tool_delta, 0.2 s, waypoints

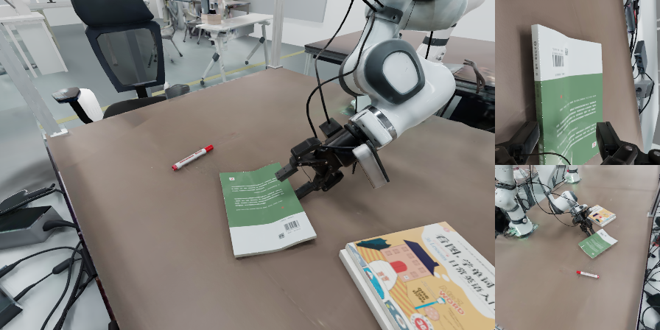R 93 380 374, -77 61 -18, -60 -79 -12, 64. Camera 431, 0 64 77, 100 0 0

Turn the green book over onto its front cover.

R501499518501499498500
